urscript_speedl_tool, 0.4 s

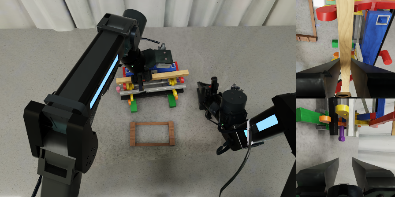R 182 663 313, -31 48 82, -6 -87 49, 26. L -4 582 308, 31 95 4, -14 1 99, 15. Camera 761, 0 93 38, 100 0 0

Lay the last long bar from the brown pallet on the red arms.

speedl(in_tool([0.000, 0.000, 0.000, 0.00, 0.00, 0.00]), a=5) # right
rq_move(175) # right
speedl(in_tool([0.011, -0.015, 0.034, 0.00, 0.00, 0.00]), a=5) # left
rq_move(255) # left
